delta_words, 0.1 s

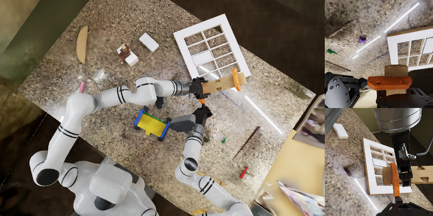R 184 962 118, 30 63 71, 82 -55 14, 0. L 193 949 194, 74 66 14, -17 -2 99, 50. Camera 1163, 1 99 11, 100 -1 0

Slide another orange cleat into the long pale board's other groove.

R left 2 away 6 tipaway 0 L right 0 close 42
